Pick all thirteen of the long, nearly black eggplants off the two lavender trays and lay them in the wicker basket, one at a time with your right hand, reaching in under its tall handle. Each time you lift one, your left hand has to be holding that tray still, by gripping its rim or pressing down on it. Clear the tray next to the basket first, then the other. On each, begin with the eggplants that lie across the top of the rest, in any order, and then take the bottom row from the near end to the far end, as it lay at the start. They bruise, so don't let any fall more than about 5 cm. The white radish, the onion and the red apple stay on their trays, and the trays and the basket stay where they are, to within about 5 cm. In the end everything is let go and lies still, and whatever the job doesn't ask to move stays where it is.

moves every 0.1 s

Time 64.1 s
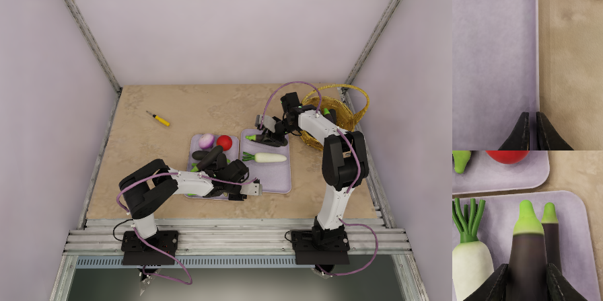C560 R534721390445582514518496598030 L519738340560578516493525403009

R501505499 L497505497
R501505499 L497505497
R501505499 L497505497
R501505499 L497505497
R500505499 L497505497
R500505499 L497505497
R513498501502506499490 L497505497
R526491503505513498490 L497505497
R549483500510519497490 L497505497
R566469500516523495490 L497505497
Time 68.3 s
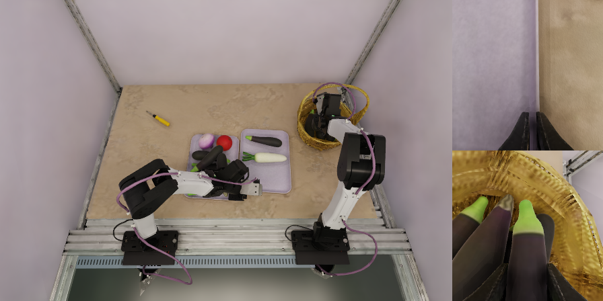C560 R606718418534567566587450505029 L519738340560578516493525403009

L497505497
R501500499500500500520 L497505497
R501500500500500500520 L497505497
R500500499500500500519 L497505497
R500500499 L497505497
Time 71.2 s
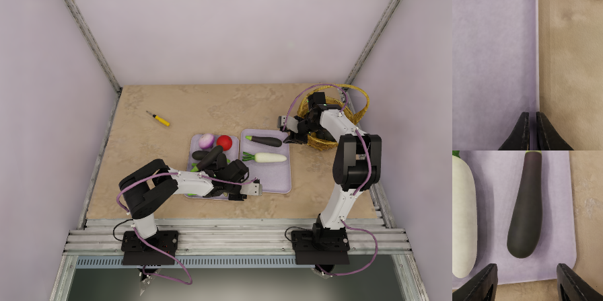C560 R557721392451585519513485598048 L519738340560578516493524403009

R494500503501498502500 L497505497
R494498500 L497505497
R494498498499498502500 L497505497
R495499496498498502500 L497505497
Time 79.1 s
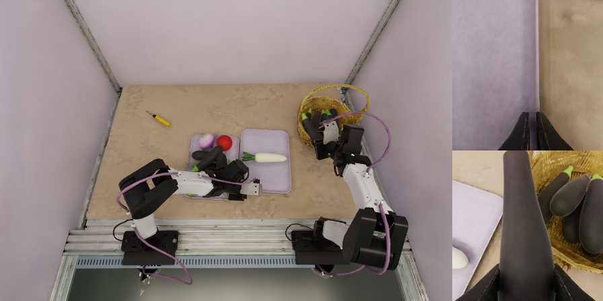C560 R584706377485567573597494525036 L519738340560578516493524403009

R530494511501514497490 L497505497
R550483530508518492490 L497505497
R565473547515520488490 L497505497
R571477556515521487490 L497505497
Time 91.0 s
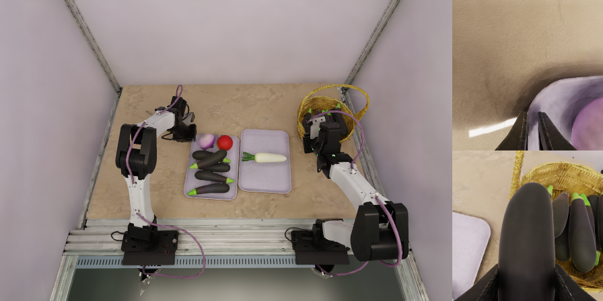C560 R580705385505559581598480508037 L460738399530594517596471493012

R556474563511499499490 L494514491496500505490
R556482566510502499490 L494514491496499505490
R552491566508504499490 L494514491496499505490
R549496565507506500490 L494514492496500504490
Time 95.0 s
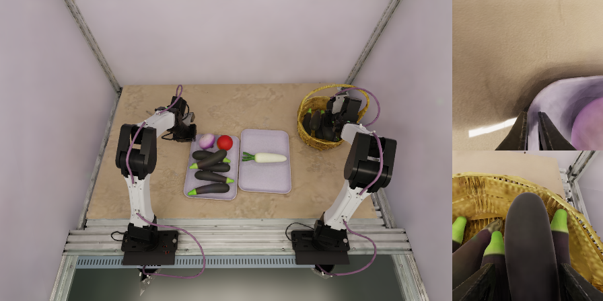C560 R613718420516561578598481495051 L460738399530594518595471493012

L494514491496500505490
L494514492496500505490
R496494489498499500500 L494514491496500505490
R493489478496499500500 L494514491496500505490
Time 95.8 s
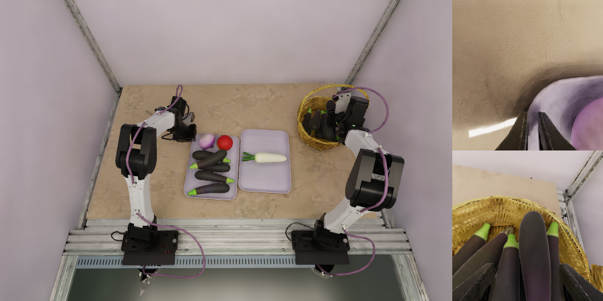C560 R608703413512554584598479500051 L460738399530594518595471493011

R430496440511452495500 L494514491496500505490
R418504433511444497500 L494514491496500505490
R413501436508442499500 L494514491496500505490
R411498440505442499500 L494514492496500505490
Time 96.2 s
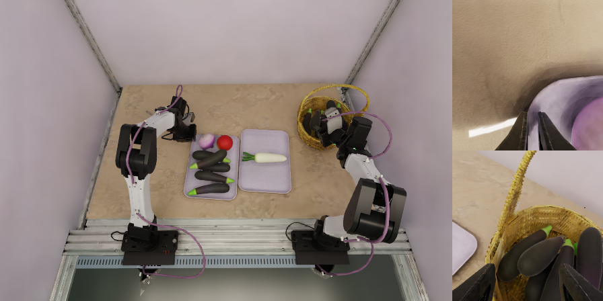C560 R589700394475544586588473539051 L460738399530594518595471493011

R414506450499445499500 L494514491496500504490
R415522453491449498500 L494514491496500505490
R414529460487451495500 L494514491496500505490
R417525467488453492500 L494514491496500505490
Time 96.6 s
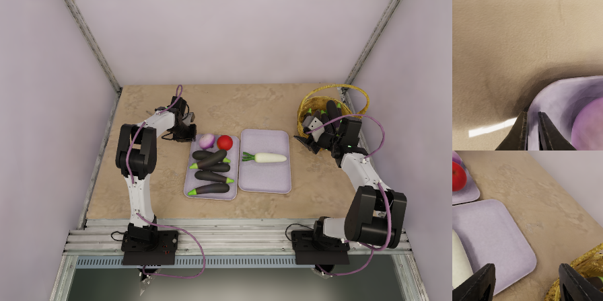C560 R562698384437546563554468578051 L460738399530594518595471493011

R420524473490454489500 L495514491496500504490
R423526474490455487500 L494514491496500505490
R424528474491455486500 L494514491496500505490
R426530473491456485500 L494514491496500505490
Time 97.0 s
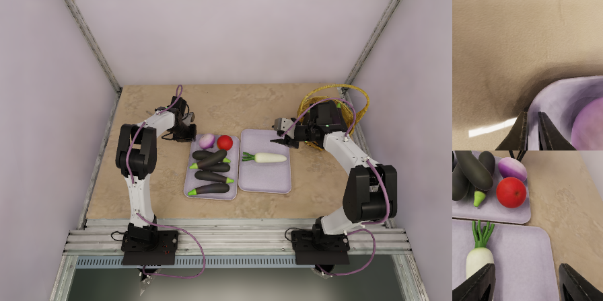C560 R537701382423556530510465593051 L460738399530594518595471493011

R429530472492456484500 L494514491496500505490
R431530472493456483500 L494514491496500505490
R435528472494456483500 L494514491496500505490
R438527471495456482500 L494514491496500505490
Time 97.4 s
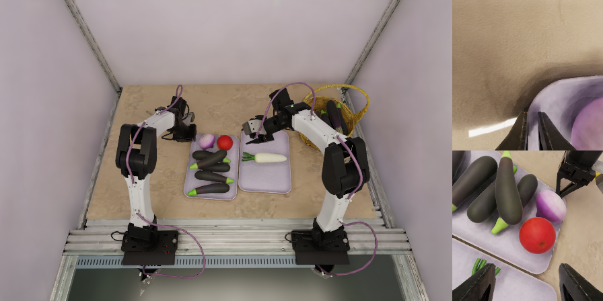C560 R511703381425566499465463586051 L460738399530594518595471493011

R446528474496462484500 L494514491496500505490
R452528477496468486500 L494514491496500505490
R467531481495480491500 L494514491496500505490
R477532487494490495500 L494514491496500505490
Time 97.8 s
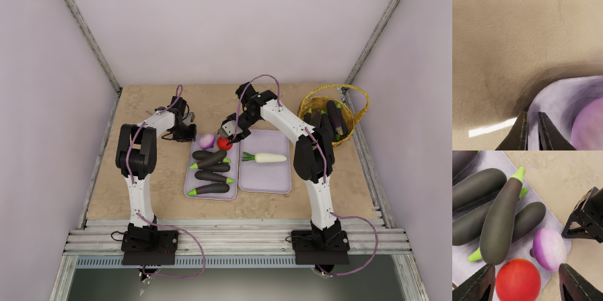C560 R492707380434573483439461569051 L460738399530594518595471493011

R493529486492496496500 L494514491496500505490
R499522489493498497500 L494514491496500505490
R501519489493498497500 L494514491496500505490
R502519488492498496500 L494514491496500505490
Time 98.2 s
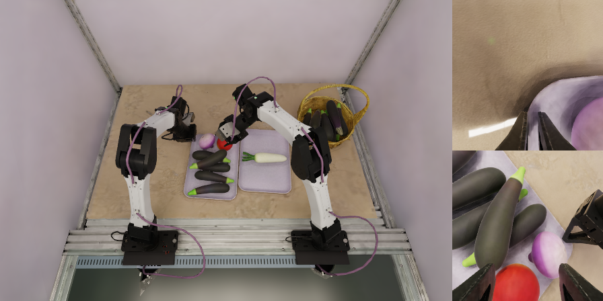C560 R491709381434573482439460568051 L460738399530594518595471493011

R503519487492498496500 L494514492496500505490
R503519487492498496500 L494514491496500505490
R503518487492498496500 L494514491496500504490
R503513488493498497500 L494514491496500505490
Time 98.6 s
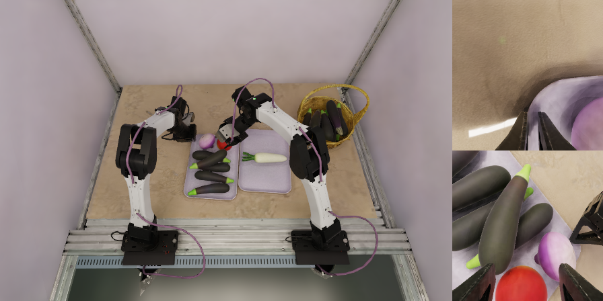C560 R491711380435573480438463569051 L460738399530594518595471493011

R502508490495499498500 L494514491496500505490
R502502493497499499500 L494514491496500505490
R501500496 L494514492496500505490
R500498498 L494514491496500505490
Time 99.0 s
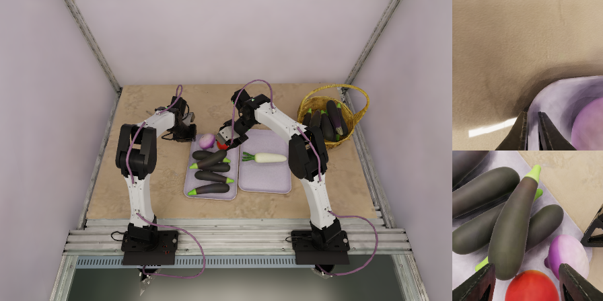C560 R492714378437574477436468570051 L460738399530594518595471493011

R499498499 L494514491496500505490
R499498500 L494514491496500505490
R499498500 L494514491496500505490
R499498500 L494514491496500505490
R499498500 L494514491496500505490
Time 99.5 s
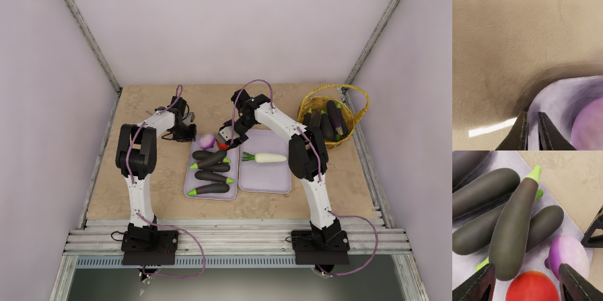C560 R492714378437574476436468570051 L460738399530594518595471493011

L494514491496500505490
R504505501498509492514 L494514491496500505490
R508511501497517484513 L494514491496500505490
R505523501497521480509 L494514491496500505490
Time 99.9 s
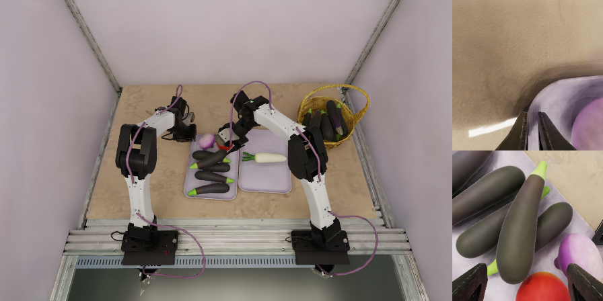C560 R492716376439575475437473573064 L460738399530594518595471493011

R500528504499521480500 L494514491496500505490
R492523507504514488500 L494514491496500504490
R486520509506508496500 L494514491496500505490
R490517507505504499500 L494514491496500505490
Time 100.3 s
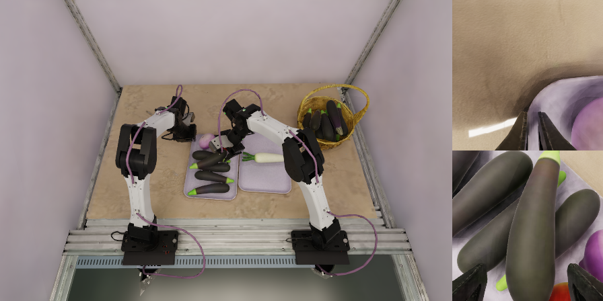C560 R490725373448583479442485580065 L460738399530594518595471493011

R494515505503503499500 L494514491496500505490
R498511506502503498500 L494514491496500505490
R499508507502503498500 L494514491496500505490
R500507508502503498500 L494514491496500505490
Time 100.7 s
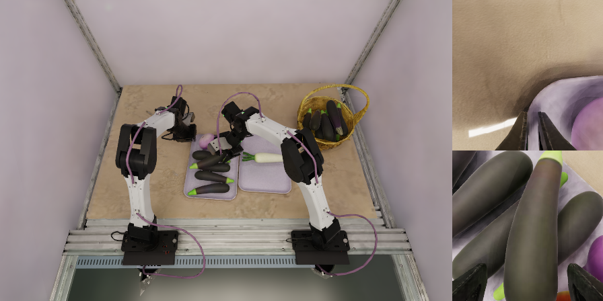C560 R489726372448583479443484580065 L460738399530594518595471493011

R500507508502503498500 L494514491496500505490
R500507508502503498500 L494514491496500505490
R500507508502503498500 L494514491496500505490
R500506507502502498500 L494514492496500505490
R501504505 L494514491496500505490
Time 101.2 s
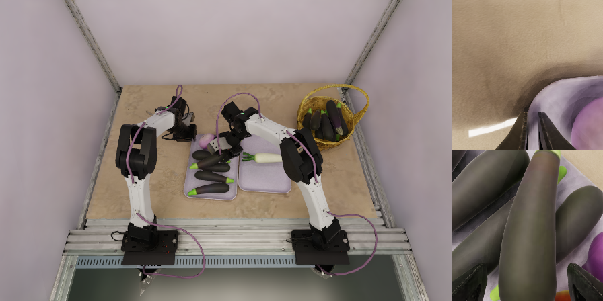C560 R489728373448583480444484581065 L460738399530594518595471493011

R500501504 L494514491496500505490
R500499503 L494514491496500505490
R500498501 L494514491496500505490
R499498501 L494514491496500505490
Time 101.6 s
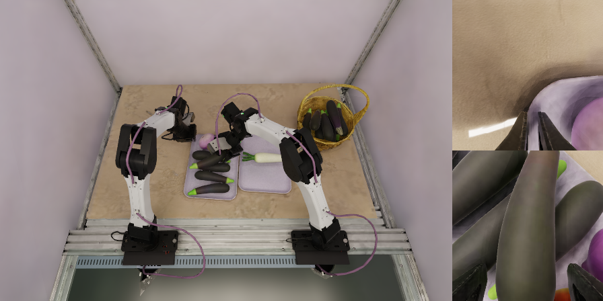C560 R489729374449584481444484581065 L460738399530594518595471493011

R499498501 L494514492496500505490
R499498501 L494514491496500505490
R499498500 L494514491496500505490
R499498500 L494514492496500504490
R499498500 L494514491496500505490
R499498501 L494514491496500505490
R499498500 L494514491496500505490
R499498500500500501460 L494514491496500505490
R499498500500500501460 L494514491496500505490
R499498500500500501460 L494514491496500505490
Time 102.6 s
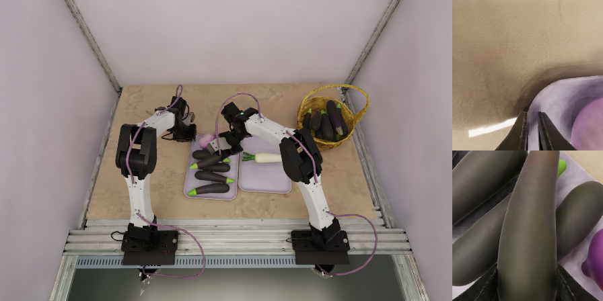C560 R489729374449584481444484581039 L460738399530594518595471493011

R499498500500500501462 L494514491496500505490
R500498500500500501462 L494514491496500505490
R499498500500500501462 L494514491496500505490
R505483500500503501490 L494514491496500505490
R511469500499507501490 L494514491496500505490
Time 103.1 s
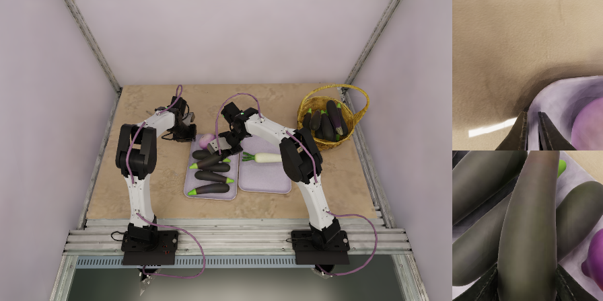C560 R489729374449584481445484582039 L460738399530594518595471493011

R524457498497520504490 L494514491496500505490
R537446495497532508490 L494514492496500505490
R556447490495542510490 L494514491496500505490
R564451493496548511490 L494514491496500505490
